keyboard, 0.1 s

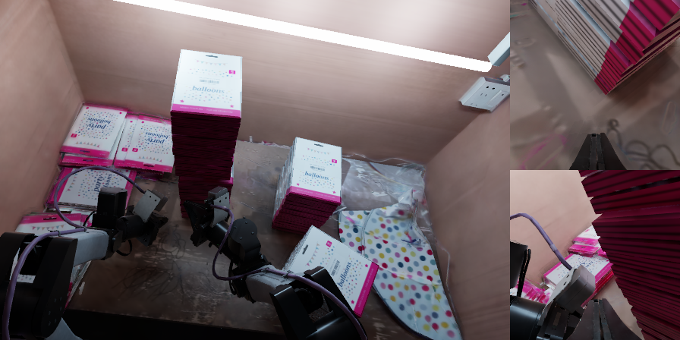R -49 721 355, -75 10 66, 64 38 67, 0. L -122 852 370, 59 65 49, 76 -25 -60, 0. Camera 893, 13 83 55, 99 -15 0

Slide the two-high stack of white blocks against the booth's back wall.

R> d9 f16 w1 k1 e2 l3 L> d6 f2 s3 i2 e2 j1
